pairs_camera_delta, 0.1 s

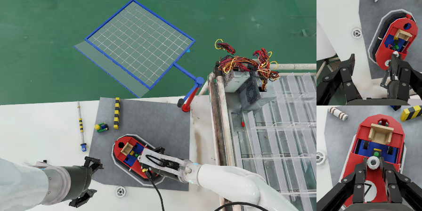R -69 214 775, -65 4 76, 33 -88 34, 23. L -189 228 593, 6 32 95, 23 -93 30, 63. Camera 918, 4 -34 -94

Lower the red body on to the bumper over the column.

R: position x=+1 y=-3 z=-6 rotation rx=-0.6 ry=+1.0 rz=-0.4 grip=-23 | L: position x=+0 y=+0 z=+0 rotation rx=+0.1 ry=+0.0 rz=+0.0 grip=+1
